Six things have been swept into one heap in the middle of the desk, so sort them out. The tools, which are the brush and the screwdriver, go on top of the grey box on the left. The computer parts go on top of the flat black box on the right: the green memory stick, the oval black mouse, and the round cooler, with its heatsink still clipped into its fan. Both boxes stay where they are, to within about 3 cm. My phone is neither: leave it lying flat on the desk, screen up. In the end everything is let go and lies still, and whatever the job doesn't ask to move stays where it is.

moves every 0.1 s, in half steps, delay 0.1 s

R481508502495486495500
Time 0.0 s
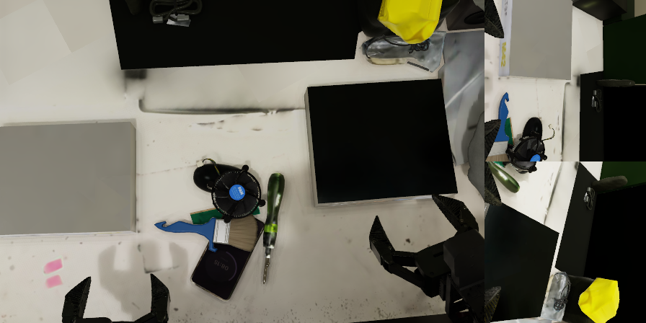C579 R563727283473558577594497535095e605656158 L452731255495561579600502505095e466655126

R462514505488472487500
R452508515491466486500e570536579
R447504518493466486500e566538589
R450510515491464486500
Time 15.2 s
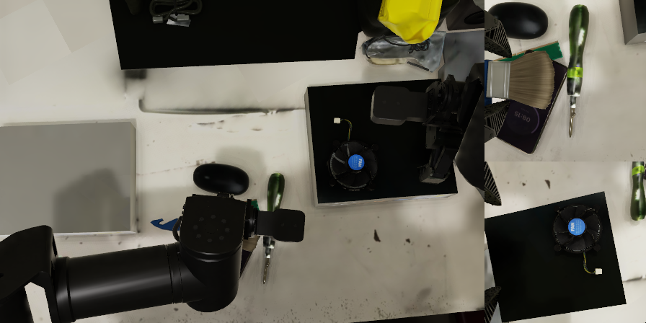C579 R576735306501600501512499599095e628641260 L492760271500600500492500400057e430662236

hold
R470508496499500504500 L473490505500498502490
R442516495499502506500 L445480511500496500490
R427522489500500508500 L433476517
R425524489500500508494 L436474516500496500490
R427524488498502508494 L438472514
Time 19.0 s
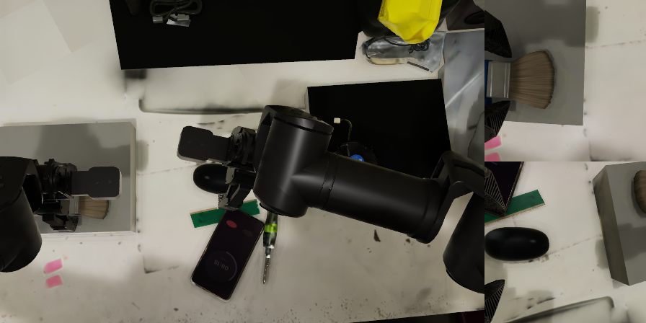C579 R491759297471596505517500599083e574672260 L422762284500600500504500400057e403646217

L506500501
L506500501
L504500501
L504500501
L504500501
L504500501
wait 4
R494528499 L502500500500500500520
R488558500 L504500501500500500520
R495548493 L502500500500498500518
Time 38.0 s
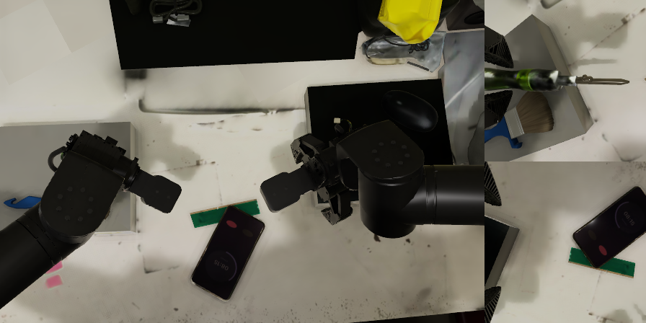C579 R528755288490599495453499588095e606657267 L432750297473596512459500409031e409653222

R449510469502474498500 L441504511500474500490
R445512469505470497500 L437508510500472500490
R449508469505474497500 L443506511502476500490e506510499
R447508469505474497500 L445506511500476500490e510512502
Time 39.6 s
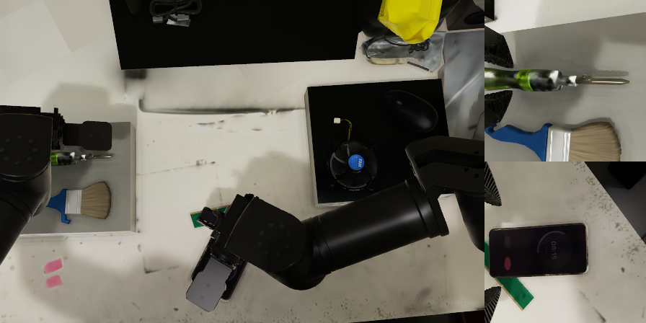C579 R498763265499600499413500549095e574662270 L402758303470595499504501400031e415657227

R485500495502492498500 L502510498
R484500497502492500500e489508492 L502510500
R485502495502492500500e492510490 L502510498
R491504494 L502508498
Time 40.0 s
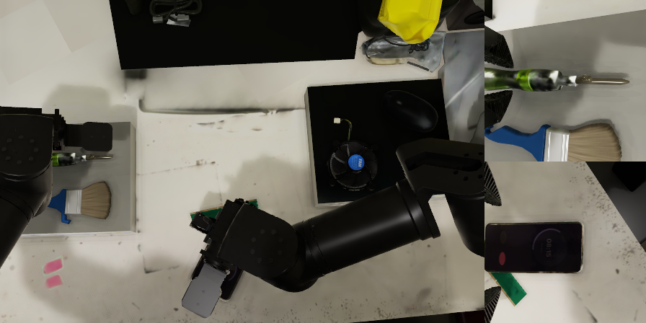C579 R496763264500600500411500545095e571663270 L402759303470595499504501400031e416657227

R493500496 L502506498
hold
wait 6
R495530495 L500500500500500500520
R490558488 L500500500500500500520
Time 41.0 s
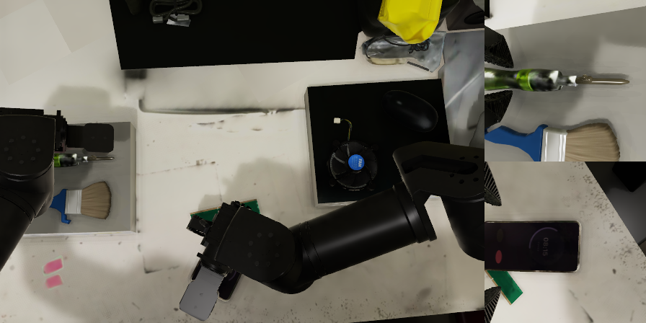C579 R494764264500600500410500544095e570664268 L402760302470595499504500400031e417658228

R493574476498502498500 L500502500500500500518
R496546479 L500502500500500500509
R498534487e495524473
R498536498e497524473
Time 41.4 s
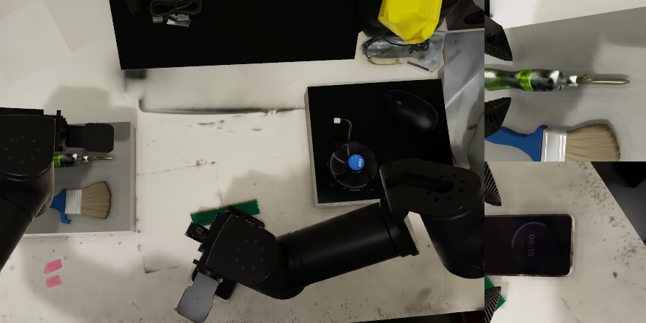C579 R493774262500600501410500544095e566668263 L402760303470595499504501400049e417658228

R504538493
R501528494
R498518498
R500516498
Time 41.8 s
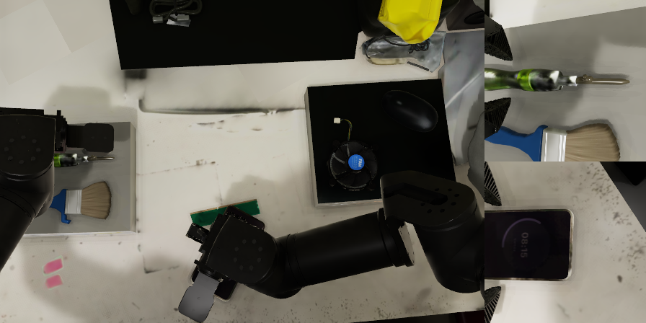C579 R493780261501600500410500544095e565671260 L402760303470595499504501400049e417658228

R499508496500502502460
R499504496500502500460
R500502498500500500460
R502500498500500500460
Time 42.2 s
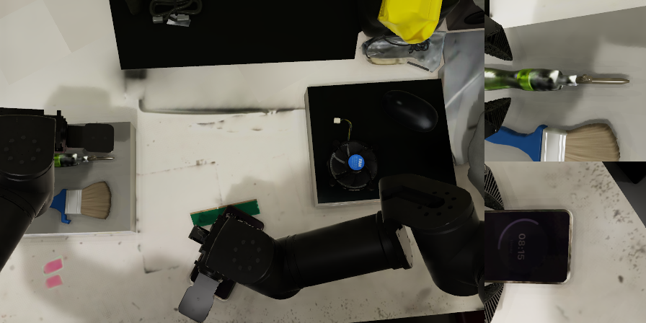C579 R492782261500600500411500545086e565672259 L402760302470595499504500400049e417658228

R502500498500500500460
R502500500500500500460
R502492500 L506470501
R502484500 L510446500
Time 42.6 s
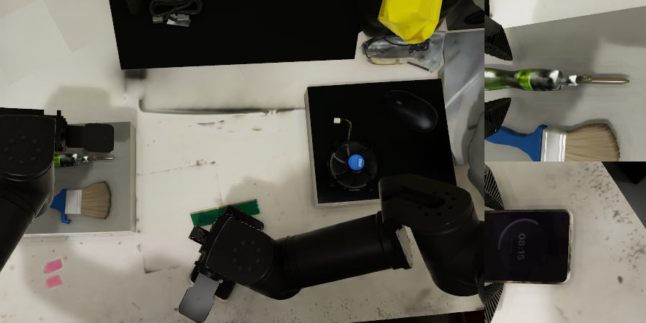C579 R493782261500600500410500544086e565672259 L403760302470595499504500400049e416657227

R499482504e513504498 L507438507
R499488506e511506494 L502460509
R501476496 L501444506
R501458494 L499418504
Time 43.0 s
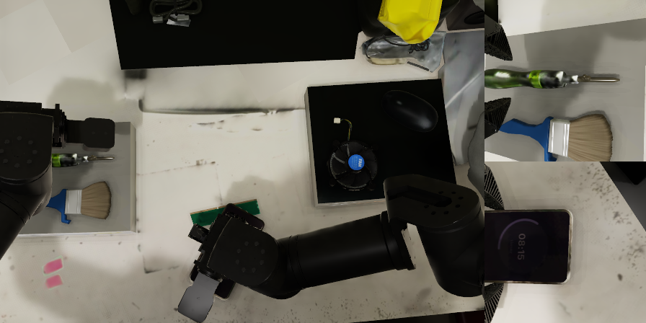C579 R493779261501600500410500544086e566672259 L405751302470595498504499400049e413654226

R495468503 L496436509
R496486509 L496474509
R501498506 L498496502
R501498504 L496496501
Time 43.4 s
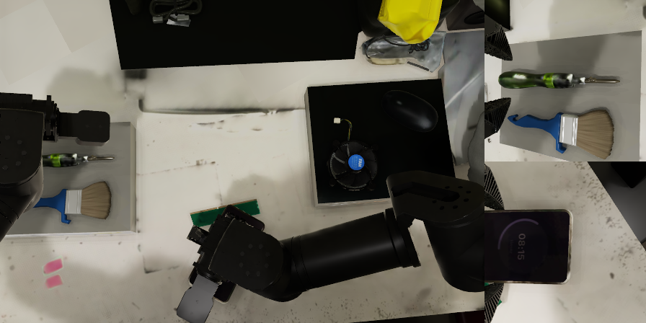C579 R493774260500600500410500544086e568671260 L405742302470595499504500400049e409651224

R499498504 L496496501
R499498504 L496496501
R499498504 L496496501
R499498504 L496496501
R499498504 L498498502
R499498504
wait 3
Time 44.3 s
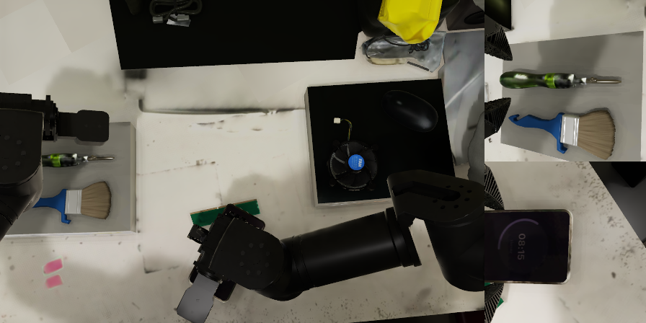C579 R493774261500600500410500544086e569672260 L404742302470595499504500400049e409651224

hold
R516500493500516500490
R533500488500532500490
R544504476498538500490
R542506472498538500490
R540506471498538500490
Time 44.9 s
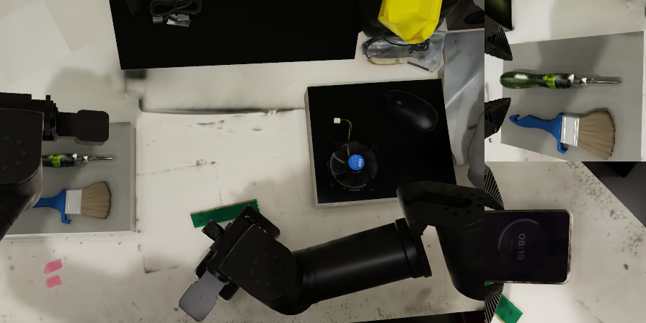C579 R499774260500600502423499563086e573674257 L404742302470595499504500400049e409651224

R540504471496536501490
R536516474496532501490
R533528480498528500490
R520538482498514498490
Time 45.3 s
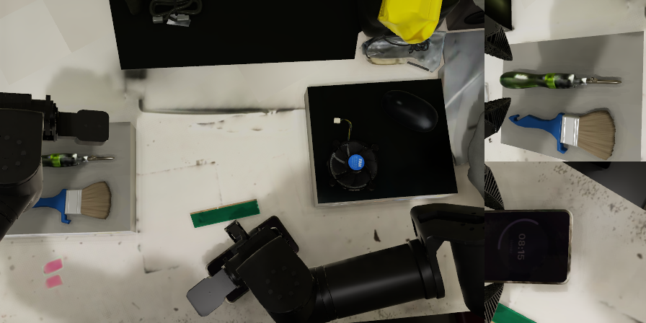C579 R506775258500600501440499580086e578678251 L404742302470595499504500400049e409651224

R511544486
R500526490
R500510490
R498502491498500502514e502506490
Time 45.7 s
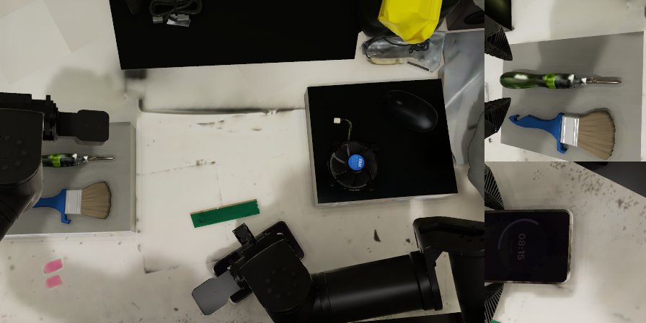C579 R508781256501600501444500583086e578680247 L404742302470595499504500400049e409651224

R499502494498500500510
R504504493498500500509
R501504494498500500506
R501504494
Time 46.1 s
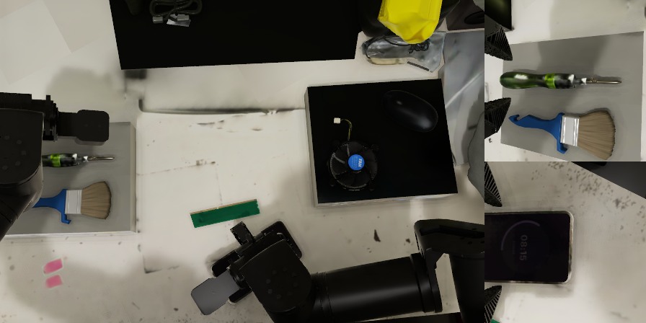C579 R507781256500600501444500583094e578680247 L404742302470595499504500400049e409651224

R501502494
R504504493
R504504493
R502474492
R502444492
R498426500
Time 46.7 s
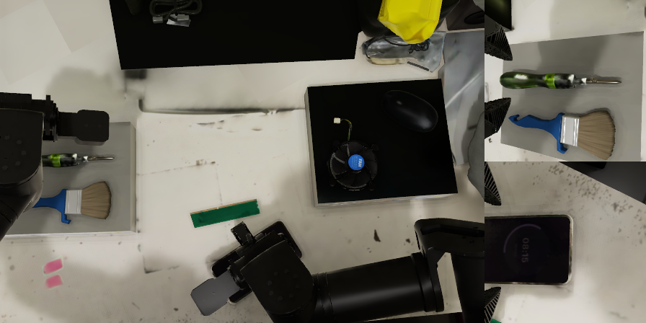C579 R508777255501600500444501583095e578680248 L404742302470595499504500400049e409651224

R500426502
R500458502
R500488502
R505502497
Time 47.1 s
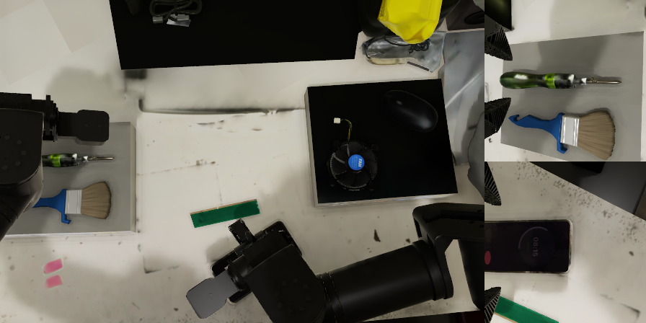C579 R507766256500600500444500583095e580677253 L404742302470595499504500400049e409651224

R503502496
R503502496
R503502496
R503502496
R503502496
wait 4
R485492524497510505480
R470484549494522509480
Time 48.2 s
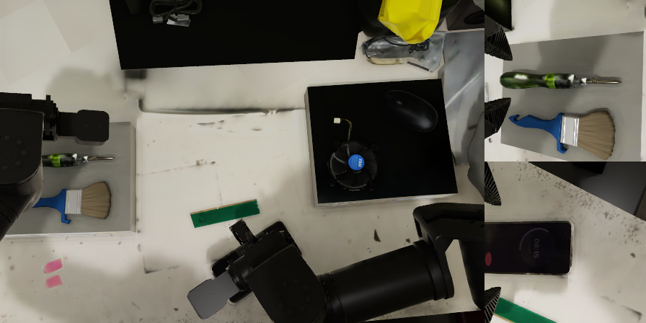C579 R507766256500600499444500583094e580677253 L404742302470595499504500400049e409651224

R468482559496524509483
R463482554496524511481
R462482549495524513489
R466482548496522511492
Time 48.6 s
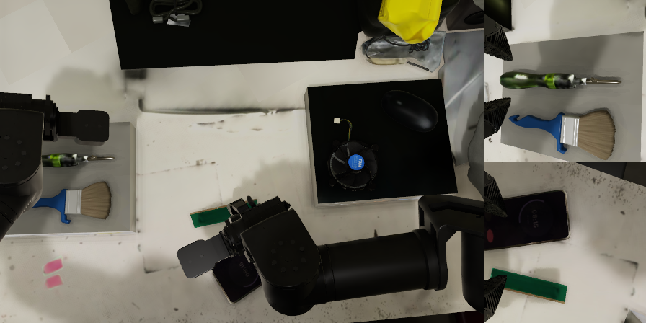C579 R501762267492600497459500591071e578677253 L404742302470595499504500400049e409651224

R478490526496514507500
R481492523497512505500
R482494521497512505500
R481492525498510508500
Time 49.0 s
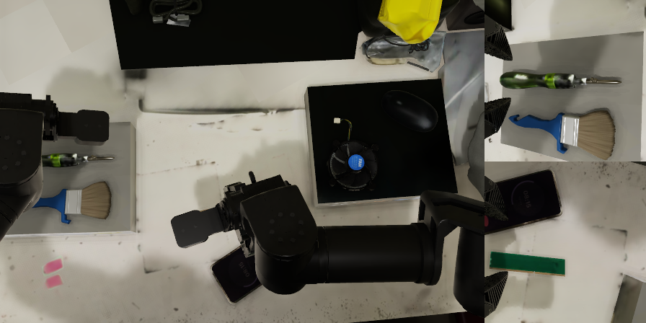C579 R497760274487599496469500595066e577677253 L404742302470595499504500400049e409651224

R482494517497508505500
R487496514497508504500
R487494512499506504500
R489494512499506504500
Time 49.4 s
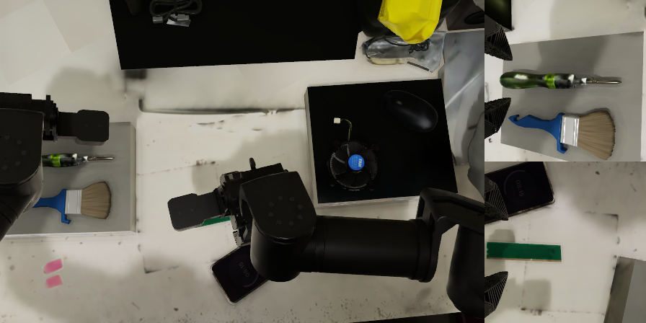C579 R494759278483599496474500597066e575677253 L404742302470595499504500400049e409651224

R490496508497506504500
R490496510499506504500
R491498506
R494500501
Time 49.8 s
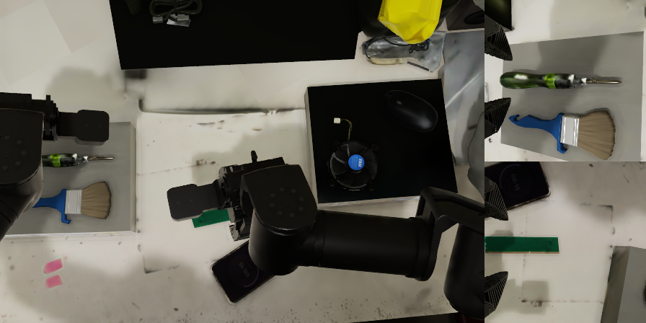C579 R493758280481598496478500597066e575677252 L404742302470595499504500400049e409651224

R496500499
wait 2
R494530499498502500493
R493560496500500500493
R500548492498500500495
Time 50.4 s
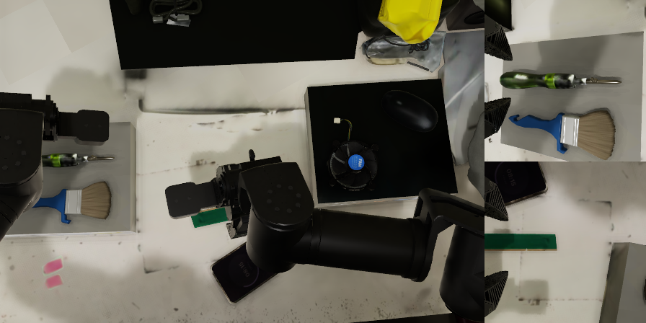C579 R492761281480598497478499598063e573678251 L404742302470595499504500400049e409651224

R500544490498502500493
R492554498500502500495
R496556491
R497544493e484498501
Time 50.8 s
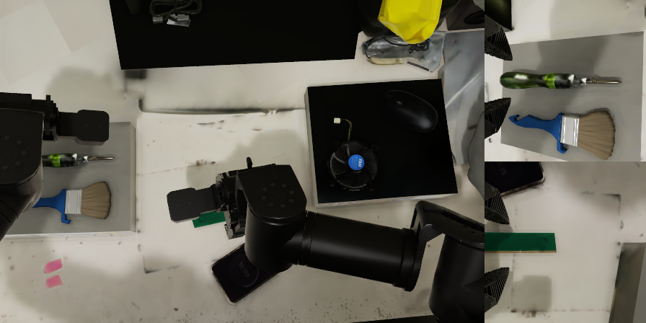C579 R491772280481598496478499598056e570680248 L404742302470595499504500400049e409651224

R498526498e490496508
R501510504
R497502504500498500460
R498500502500498500460
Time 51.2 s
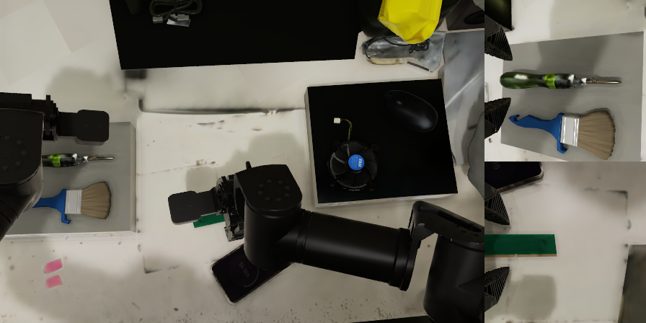C579 R491777279481598496479500598052e569679248 L404742302470595499504500400049e409651224

R500498502500500500460
R500498500500500500471
R500500500500500500471
R500500500500500500471
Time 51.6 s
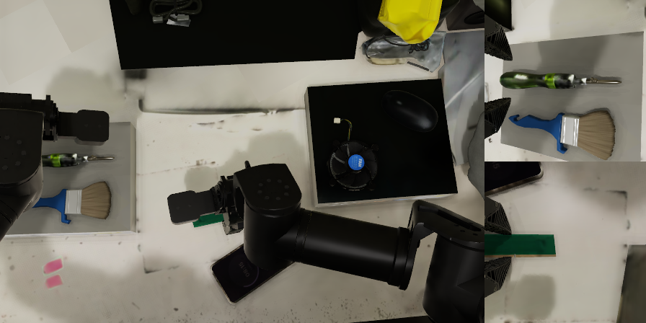C579 R490777280481598496478500598030e568679248 L404742302470595499504500400049e409651224

R500484500
R500466500
R499430504
R501404506
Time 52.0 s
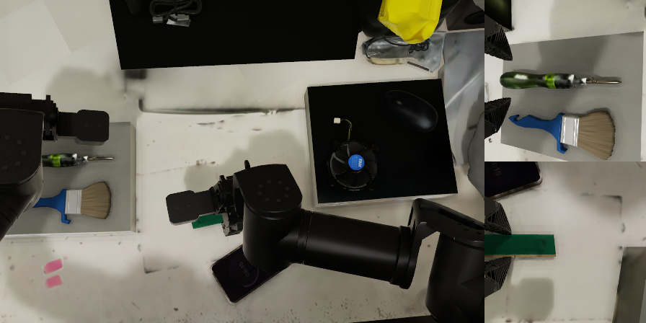C579 R491772278481598494479501598030e570679249 L404742302470595499504500400049e409651224

R498432510
R498476510
R505500503
R504500503
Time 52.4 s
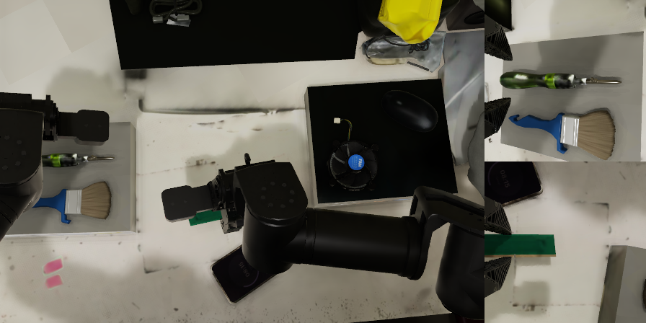C579 R490762279480598495478500598030e572677253 L404742302470595499504500400049e409651224

R504500503
R504500503
R504500503
hold
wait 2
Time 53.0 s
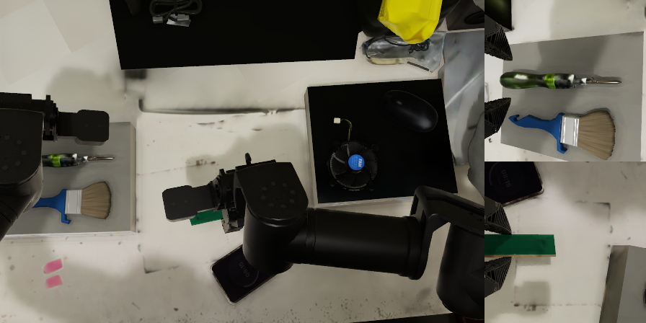C579 R490762279481598495478500598030e573677253 L404742303470595499504500400049e409651224

hold
R525484507500508500490
R550470514500516500490
R562468518500518500490
R562468516500518500490
R564466517500518500490
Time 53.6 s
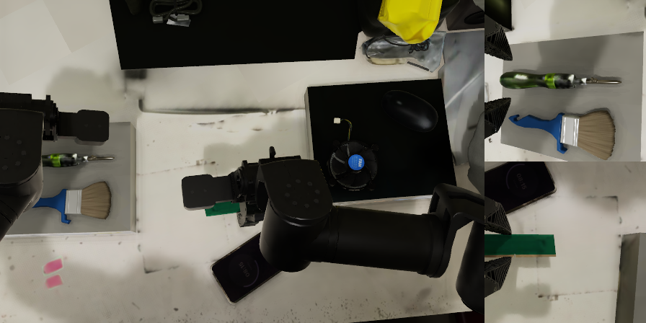C579 R500756282481598498488500599030e580677253 L404742303470595499504500400049e409651224

R564466517500518500490
R564468517500518500490
R562468516500518500490
R562468516500518500490
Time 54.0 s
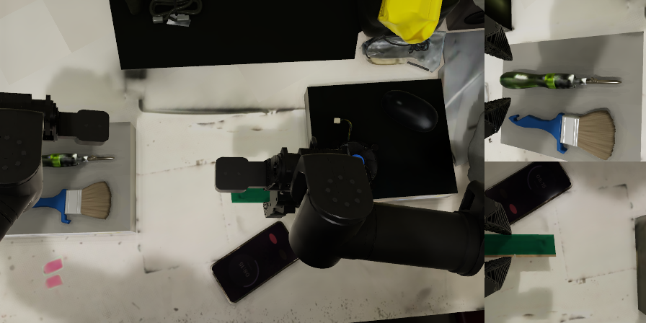C579 R512749286481598500501500600030e590675253 L404742303470595499504500400049e409651224

R564470517500520500490
R568474518500520500490e545498480
R568476518500520500490e539506469
R571486512498520500490
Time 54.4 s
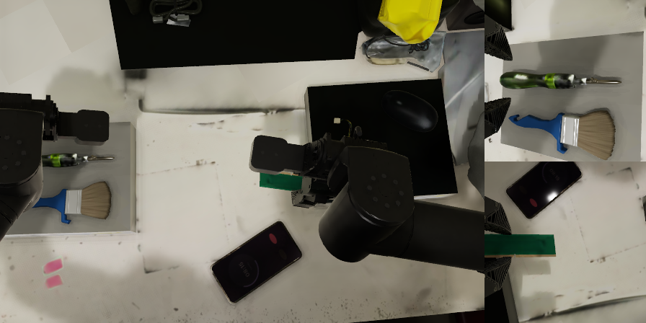C579 R525742291481598504515499599030e598674251 L404742303470595499504500400049e409651224

R571492510498520502490
R573492514498520500490
R573496514498522500490
R573504514498522500490
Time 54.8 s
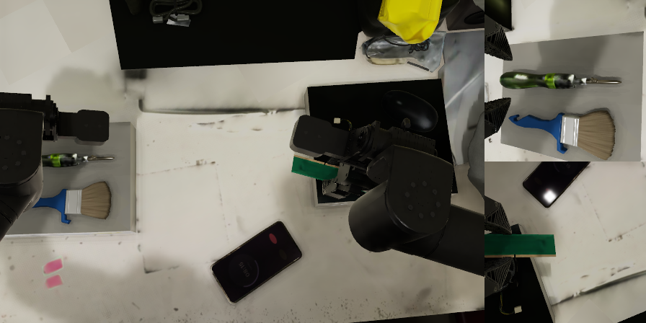C579 R539739294481598506528500596030e606675245 L404742303470595499504500400049e409651224

R575506515498522500490
R573510514500522500490
R573514514500522500490e510514449
R571518510498522500490e504516450
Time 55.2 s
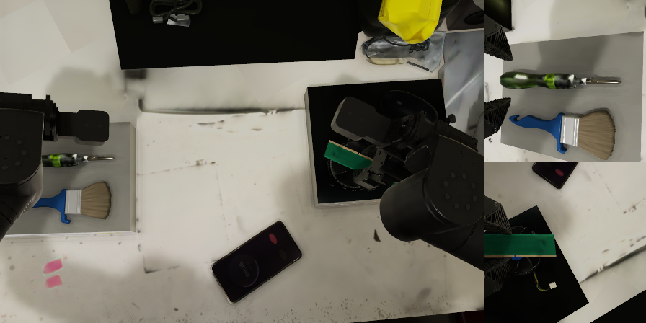C579 R553739299482598510543499591030e611675238 L404742303470595499504500400049e409651224

R570524508496522501490
R569524512498522502490
R571522514498522500490
R569528512498522500490
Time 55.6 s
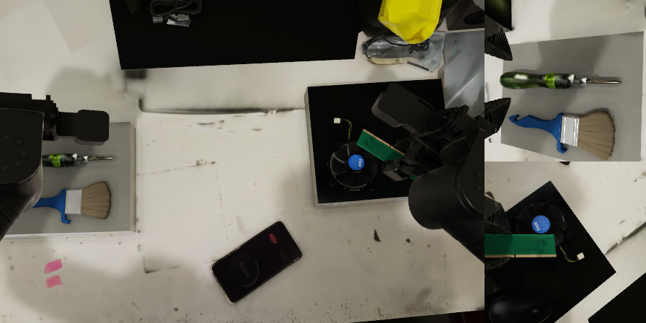C579 R567743302483598512556499583030e612677230 L404742303470595499504500400049e409651224

R569530514498522500490e478518465
R564532509498522502490e474520468
R537554499498514502490
R519570498498506502490
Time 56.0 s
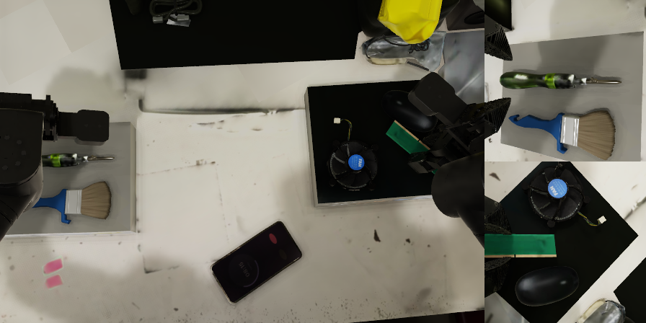C579 R580748306486598514566499575030e609680225 L404742303470595499504500400049e409651224

R504564491
R502552492
R499548494
R498532491
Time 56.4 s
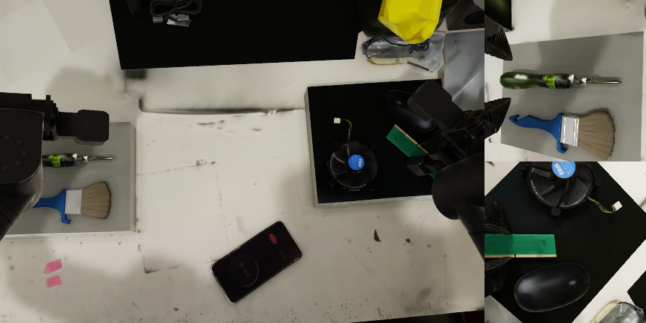C579 R582759306486598514567499574031e605682222 L404742303470595499504500400049e409651224

R498514491
R498504498498500500520
R498504498498500500520
R500502500500500500518
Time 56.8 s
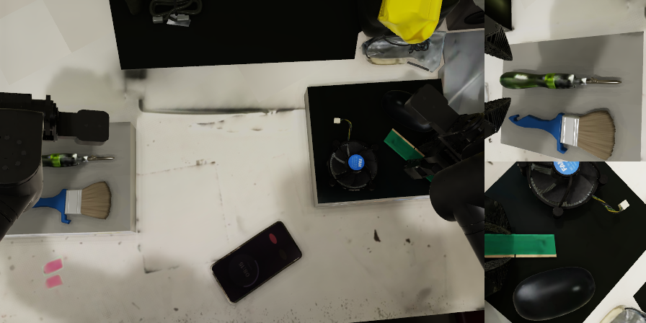C579 R582762306485598513568500574036e603683222 L404742303470595499504500400049e409651224

R502500500500500500508
hold
hold
hold
